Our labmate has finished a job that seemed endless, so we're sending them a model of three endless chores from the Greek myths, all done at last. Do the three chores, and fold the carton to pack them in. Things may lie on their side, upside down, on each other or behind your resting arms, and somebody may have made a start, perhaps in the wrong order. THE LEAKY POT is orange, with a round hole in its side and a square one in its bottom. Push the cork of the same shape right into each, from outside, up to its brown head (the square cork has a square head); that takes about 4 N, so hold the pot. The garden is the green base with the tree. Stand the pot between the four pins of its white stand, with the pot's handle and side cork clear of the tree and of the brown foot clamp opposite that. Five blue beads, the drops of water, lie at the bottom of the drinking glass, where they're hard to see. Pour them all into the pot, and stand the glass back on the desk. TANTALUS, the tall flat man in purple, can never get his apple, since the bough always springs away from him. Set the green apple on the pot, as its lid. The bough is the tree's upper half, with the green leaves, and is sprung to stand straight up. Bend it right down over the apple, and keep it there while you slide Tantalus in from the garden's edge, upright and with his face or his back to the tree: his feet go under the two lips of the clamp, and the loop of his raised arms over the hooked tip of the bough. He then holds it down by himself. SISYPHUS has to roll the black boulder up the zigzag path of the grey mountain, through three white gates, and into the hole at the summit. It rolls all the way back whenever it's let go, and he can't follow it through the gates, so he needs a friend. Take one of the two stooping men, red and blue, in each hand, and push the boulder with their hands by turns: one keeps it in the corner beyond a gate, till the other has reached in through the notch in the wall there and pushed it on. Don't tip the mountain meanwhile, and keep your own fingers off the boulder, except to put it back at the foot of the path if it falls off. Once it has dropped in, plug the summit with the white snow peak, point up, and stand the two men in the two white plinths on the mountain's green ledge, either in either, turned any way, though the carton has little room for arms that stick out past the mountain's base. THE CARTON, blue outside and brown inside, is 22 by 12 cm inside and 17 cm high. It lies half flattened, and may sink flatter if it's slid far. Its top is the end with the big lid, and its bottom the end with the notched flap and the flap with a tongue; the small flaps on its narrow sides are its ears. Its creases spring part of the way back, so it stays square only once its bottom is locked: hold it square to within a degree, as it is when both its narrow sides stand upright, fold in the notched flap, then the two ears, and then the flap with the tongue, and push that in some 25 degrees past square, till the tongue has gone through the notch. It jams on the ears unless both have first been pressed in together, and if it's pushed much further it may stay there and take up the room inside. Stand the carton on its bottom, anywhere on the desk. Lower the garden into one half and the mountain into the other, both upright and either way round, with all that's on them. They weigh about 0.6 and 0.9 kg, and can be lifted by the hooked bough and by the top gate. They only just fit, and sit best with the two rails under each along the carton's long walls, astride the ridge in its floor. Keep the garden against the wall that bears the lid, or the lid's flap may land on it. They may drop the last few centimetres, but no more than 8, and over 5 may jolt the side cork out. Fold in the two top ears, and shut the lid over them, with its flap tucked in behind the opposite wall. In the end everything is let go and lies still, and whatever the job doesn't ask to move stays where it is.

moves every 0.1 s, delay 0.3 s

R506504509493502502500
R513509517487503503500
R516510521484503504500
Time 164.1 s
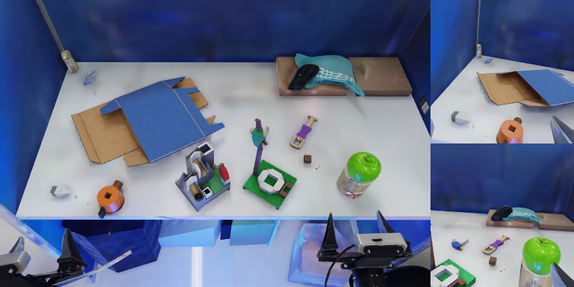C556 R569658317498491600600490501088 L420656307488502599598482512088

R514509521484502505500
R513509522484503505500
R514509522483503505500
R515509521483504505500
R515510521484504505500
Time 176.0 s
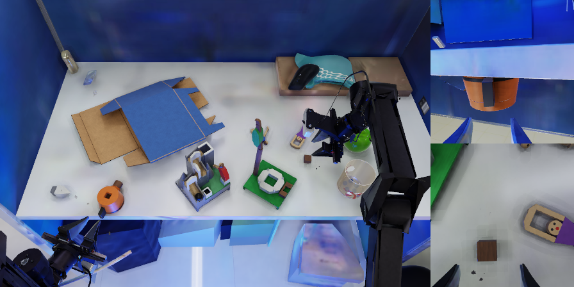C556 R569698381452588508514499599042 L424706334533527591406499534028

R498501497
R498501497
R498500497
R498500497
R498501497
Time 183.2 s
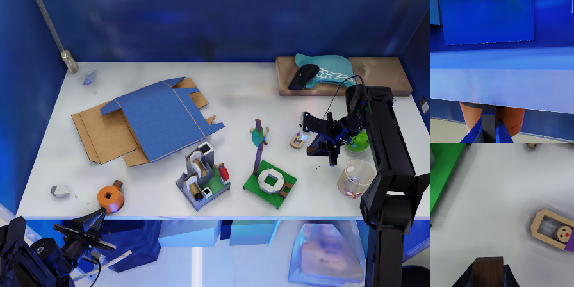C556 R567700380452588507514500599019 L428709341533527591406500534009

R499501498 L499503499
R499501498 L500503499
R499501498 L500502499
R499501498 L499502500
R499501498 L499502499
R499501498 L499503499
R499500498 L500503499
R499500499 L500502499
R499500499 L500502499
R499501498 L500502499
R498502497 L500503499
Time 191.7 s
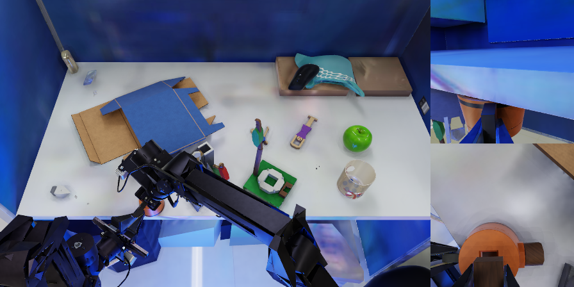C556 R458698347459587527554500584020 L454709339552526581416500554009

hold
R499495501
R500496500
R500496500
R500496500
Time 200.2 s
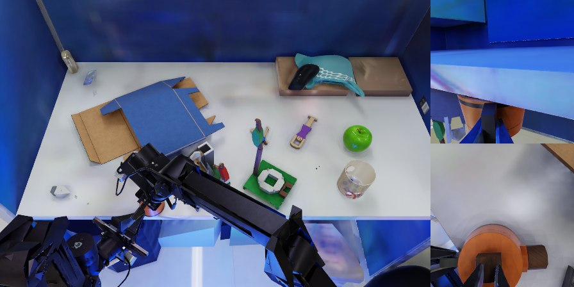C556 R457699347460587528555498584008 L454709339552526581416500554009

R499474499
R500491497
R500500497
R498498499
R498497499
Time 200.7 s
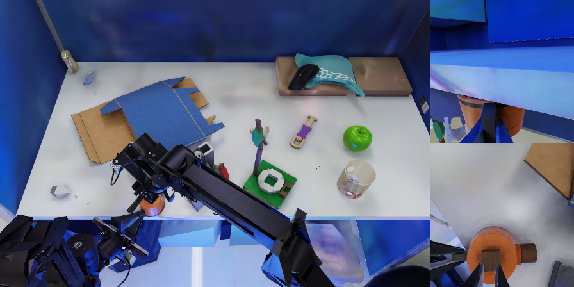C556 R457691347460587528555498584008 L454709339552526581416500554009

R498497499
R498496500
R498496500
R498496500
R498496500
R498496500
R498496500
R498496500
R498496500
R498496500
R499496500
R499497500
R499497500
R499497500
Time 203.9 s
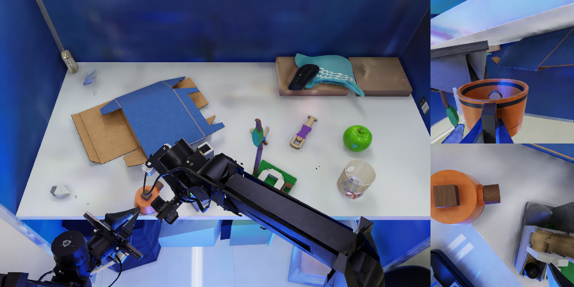C556 R477681340463586535563495577083 L453696335552527581419487557009

R532500502507511503500 L507477502512507509492
R535502502508512503500 L508477503513507510492
R533502502507511502500 L508478503512507509492
R533501505508511502500 L508478503513507509492
R536503506508512502500 L508478503513507510492
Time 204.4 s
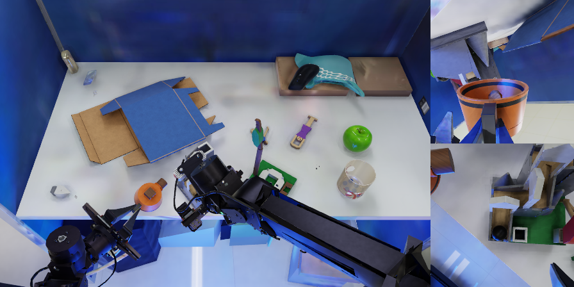C556 R494682338466580550575491565087 L456688334555526579429466561009

R534503506507512502500 L508477503513507509492
R534503506507512502500 L508477503513507509492
R536504506508512503500 L508477502513507510492
R534503506508511502500 L508477502513507509492
R534502507508511502500 L508478503513507509492
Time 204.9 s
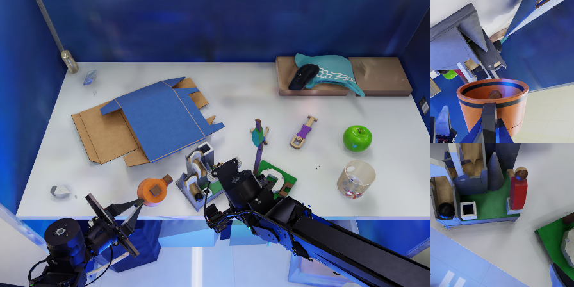C556 R511684339474574562586488550087 L458682335559524577441448562009

R536503507508512502500 L509478503514507510492
R535504506507512502500 L509478502514506509492
R535504506508512502500 L511479502514506509492
R537503506508512502500 L511480503514505510492
R535503506508511502500 L510480504514504510492
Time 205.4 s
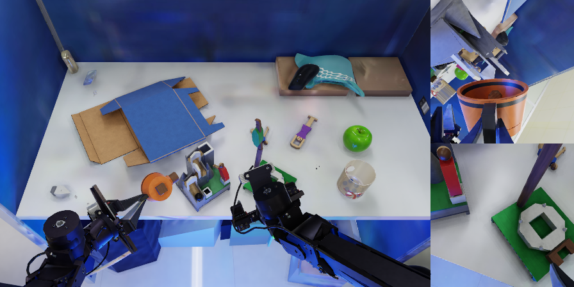C556 R527687341483566573593487534087 L461676335562524575456431558009

R535502506508511502500 L510481504514504510492
R537503505508512502500 L512482504515504510492
R535503505507512502500 L511482504515503509492
R535503505508512502500 L513483504515502509492
R537503505508512502500 L515484504515502510492
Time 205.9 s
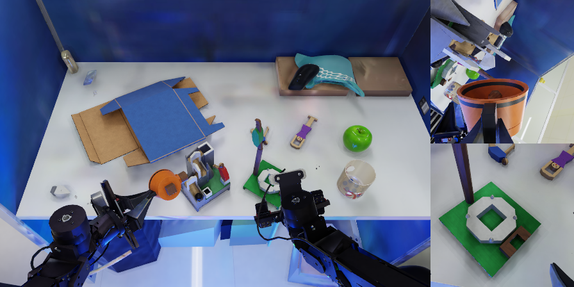C556 R544690343494558582598488516087 L466672335565524573473418551009

R535503504508511501500 L514485504515502509492
R535502504508511502500 L514486505515502509492
R537503504508512502500 L517486505516501509492
R534504504507511502500 L516484505516501507492
R534503504507510502500 L516484505517501507492
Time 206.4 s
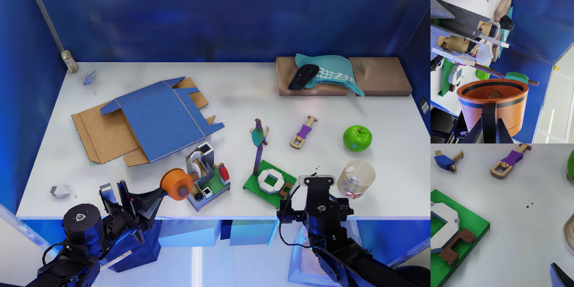C556 R560693345507549587600491497087 L473671335564524573490408539009

R537504504508511502500 L517483505518501508492
R534504504507510502500 L516483505517501508492
R533503504508510502500 L516483506516501508492
R536503504508511502500 L518483506517501508492
R534503502508510502500 L517484505516501507492
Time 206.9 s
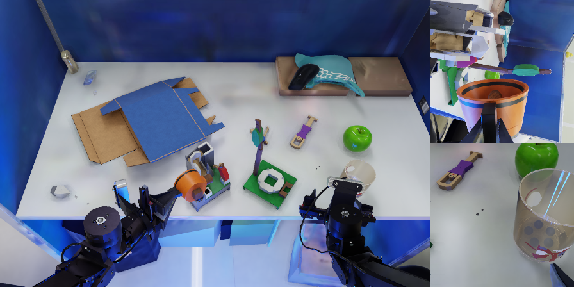C556 R577696346522541589598495478087 L481671335564522574506403524009

R519499502505506501500 L519483504518501508492
R505498501503502500500 L522483505520501510492
R501499501 L525482505521501511492
L524483505522501511492
L524483505522500511492
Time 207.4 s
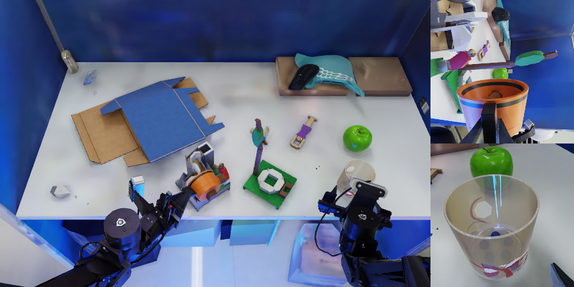C556 R590697348533534588594500465087 L488672335563521575522403509009

L525484506521500511492
L525485507521499511492
L525487507521498511492
L524489508521497511492
L524489509521496511492
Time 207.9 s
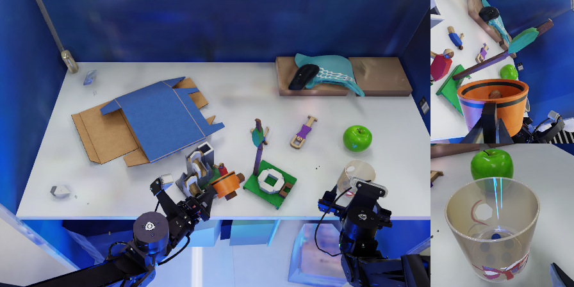C556 R590697348533533588594501465087 L501672336562516577546413482009

L524491510521495511492
L524492510521494510492
L523494511520493510492
L523494511520492509492
L522494511520492509492
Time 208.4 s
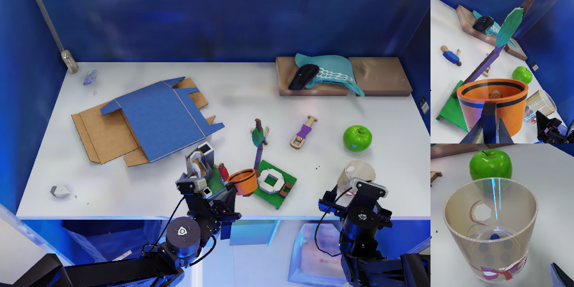C556 R591697348533533588593501465087 L512675339557512581563431466009

L522496511520492509492
L522495511520492509492
L522496510519492509492
L522496510519492509492
L522497509519492509492
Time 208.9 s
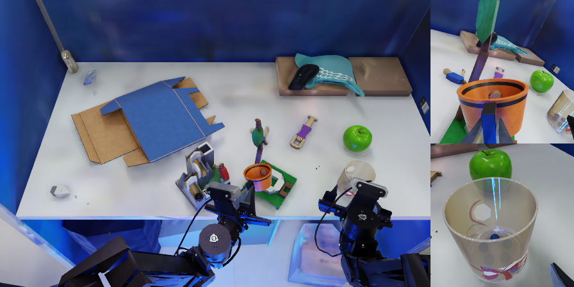C556 R591697348533533588593501464087 L524682344547501588581459458009

L517500510516493509492
L512501510513495507492
L507500510510496505492
L504495506508497502492
L502494505506498500492
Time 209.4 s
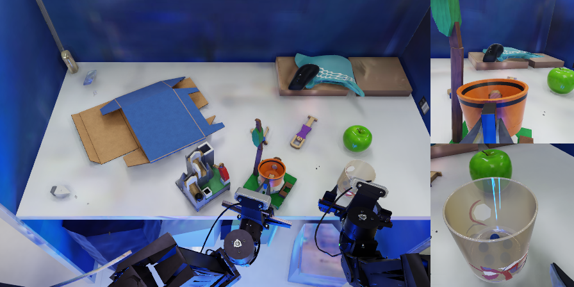C556 R591697348533533588593501464087 L534688349539490592591487460009

L501494506505499499492
L501495506504499499492
L501494505504500499492
L502493505505500499492
L503494504505500499492
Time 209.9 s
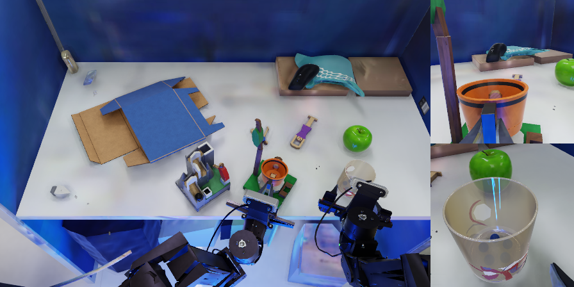C556 R591697348533533588593501464087 L536692352537487592592497462009

L503494504504500499492
L502491502504500498492
L502488501503501497492
L501488501503501497492
L501488501503501497492
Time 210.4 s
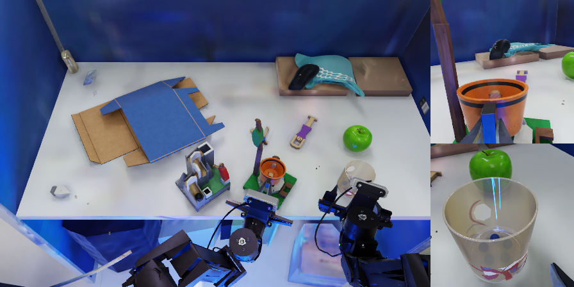C556 R591697348533533588593501464087 L536695354536487592593501463009

L501488500503501497492
L501488500503501497492
L501488500503500497492
L501487500503500496492
L501487501503500496492
L500487502503500496492
L500488501503500496492
L500488501503500497492
L500488501503500497492
L500488501503500496492
L500488501503500496492
L500488501503500496492
L500488501503500496492
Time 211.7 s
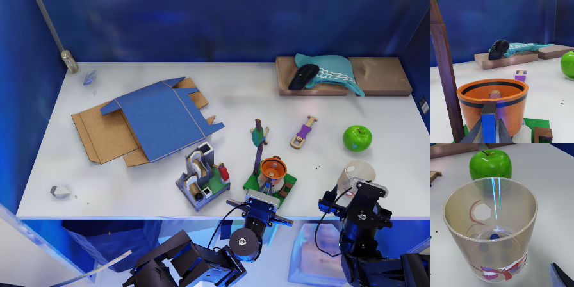C556 R591697348533533588593501464087 L537696354537487592593502463009

L501488501503500496492
L501487501502500496492
L500490500502500497492
L500492500
L499492501
L499492501
L500492500
L500492500
L500495500502501497492
L501499500503501496492
L502498500502501496492
L501498500502501497492
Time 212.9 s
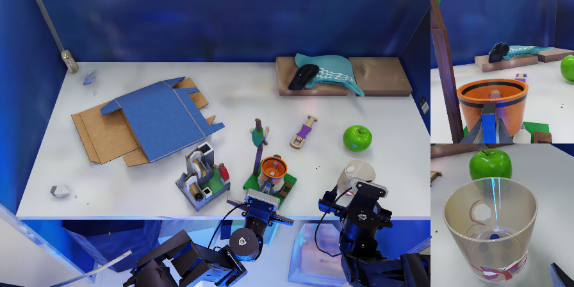C556 R591697348533533588593501464087 L537695354537485592593501463009

L501496500502501497492
L501497500502501497492
L501498500502501498492
L501498500502501497492
L501497500502501497492
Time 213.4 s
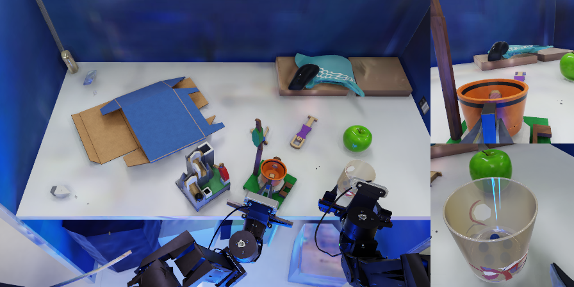C556 R591697348533533588593501464087 L537698354537484592593500463009

L501495500
L502495500
L502494500
L501494500
L501494500
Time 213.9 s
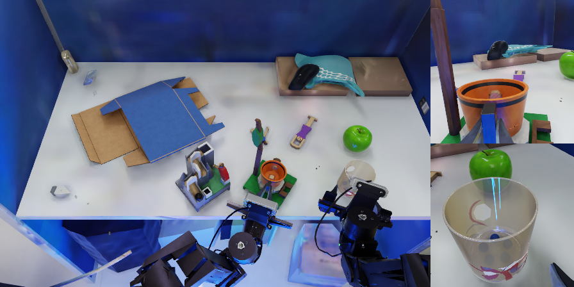C556 R591697348533533588593501464087 L537699354537483591593500462009

L501494500
L501495500
L501495500
L501494501
L501494501
L501495500
L501495500
L501495500
L501494500
L501494500
L501495500
L501495500
L500495500
L500495501
L501495500
L501495500
L501495500
L501495500
L501495500
L500495500
L500496500
L500497500
L500497500
L500497500
R504503508 L501500500
R507506516 L501503500
R508506519 L500503500500500500518
R507504519 L500502500500500500518
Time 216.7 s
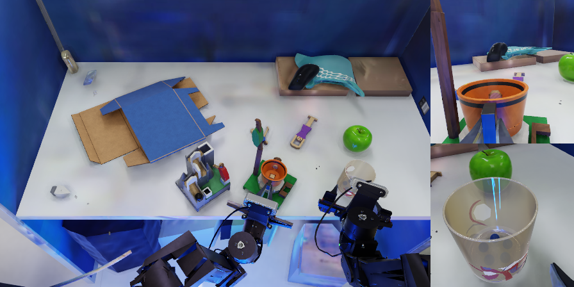C556 R591697349533534588593501464087 L537698354537482591592499462009

R506503517 L500502500500500500514
R505503516 L500502500
R505504515 L496502493495500503500
R505504515 L493500485491500505500
R503501510 L492492481489500506500
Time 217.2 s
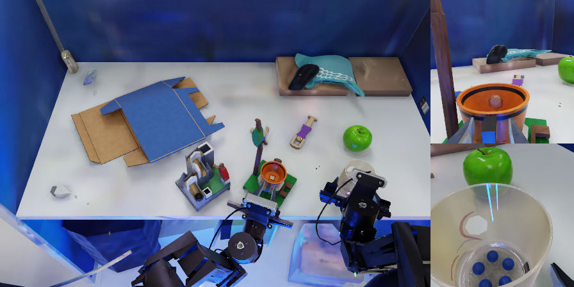C556 R594701357534534588593501464087 L537698354537481591592498462025

R501499504 L493487479488500506500
R500499501501499500460 L491481482487502507500
R500499501501499500460 L490475485485503508500
R499499501500499500460 L492479490488503506500
R499499501500499501460 L488482493489504507474
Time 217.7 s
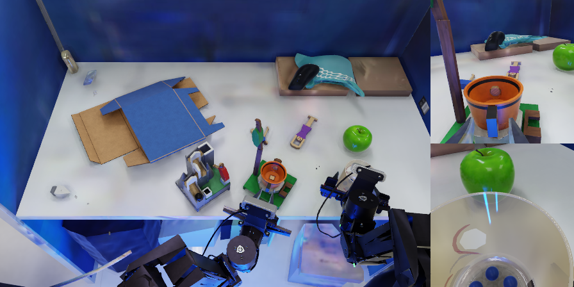C556 R595702361534534588593501464087 L535695347539494592592500461026

R499500501500499500460 L482485495488505509474
L481480498489505508487
L477482502489505507500
L474487503489505508500
L473486504490505508500
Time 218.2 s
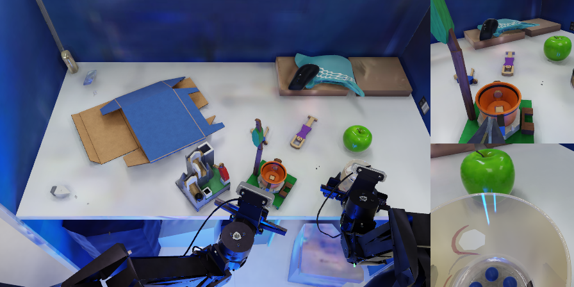C556 R595702361533533588593501464076 L529680342546515588589499454000

L473484504490505508500
L473483503490505508500
L473482503491505507500
R500494500 L475484503492505507500
R500489500 L478487502492505507500
